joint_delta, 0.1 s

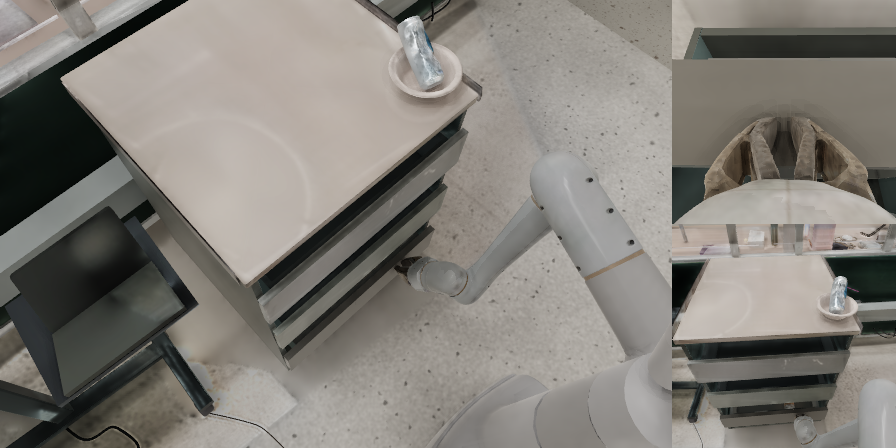R joints -15 82 45 100 -144 51 -62, 527 -122 175, 63 3 -78, -4 100 0, 15. Camera 209 391 1598, 35 -29 -89, -64 -77 0

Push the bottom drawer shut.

R503502499492497498500499
